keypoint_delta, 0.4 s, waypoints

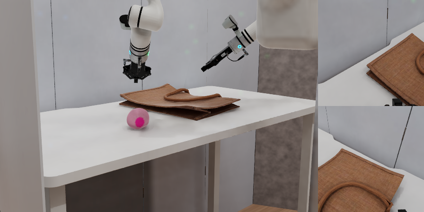R 173 197 1728, -76 62 20, 16 -11 98, 0. L -77 201 1459, -11 62 78, 99 7 8, 0. Camera 322, 0 19 98, 100 0 0

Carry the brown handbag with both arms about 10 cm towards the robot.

R504505487513516478510518479 L515503507521518483521519487
